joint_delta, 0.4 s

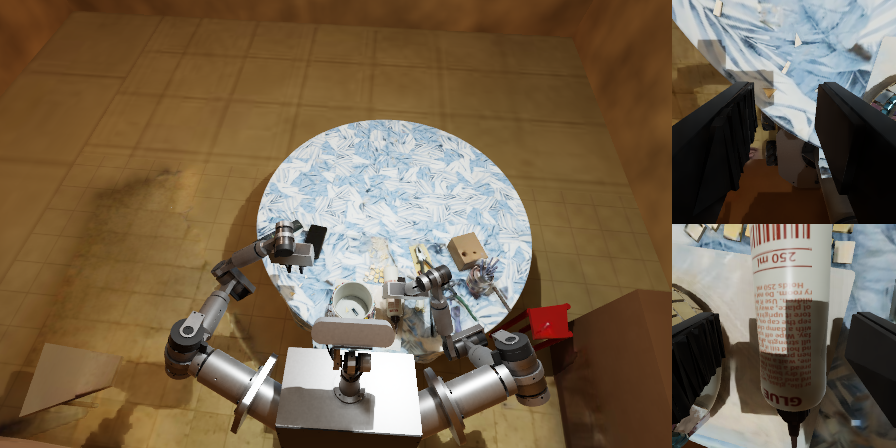R joints 144 -95 -87 -108 7 125 27, 325 -166 84, 20 13 -97, 5 -99 -13, 72. L joints 8 78 -54 -95 -60 125 -79, 377 202 168, -1 -1 -100, -4 -100 1, 35. Camera -123 20 1351, 51 3 -86, 6 -100 -1

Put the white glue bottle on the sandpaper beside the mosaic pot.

R483522484580516402496500 L500500500500500500500499
